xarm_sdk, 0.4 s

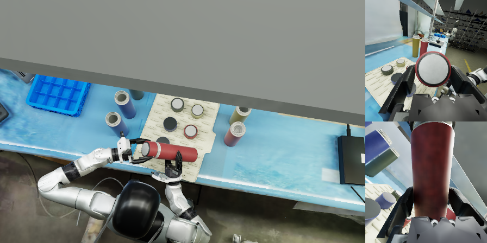R 266 -20 163, 84 27 47, -17 -69 71, 62. L 234 61 238, 48 -87 -13, -85 -49 17, 62. Camera 53 -124 1328, 28 9 -96, 30 -95 0
right.set_servo_cartesian([265.8, -19.8, 163.1, 56.7, -32.1, 127.3])
right.set_gripper_position(621)
left.set_servo_cartesian([234.1, 61.5, 237.9, 126.8, -77.7, -7.5])
left.set_gripper_position(619)

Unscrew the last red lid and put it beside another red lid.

right.set_servo_cartesian([265.5, -23.3, 164.0, 51.7, -30.5, 125.7])
right.set_gripper_position(219)
left.set_servo_cartesian([232.6, 77.6, 254.3, 115.7, -70.3, 10.6])
left.set_gripper_position(206)
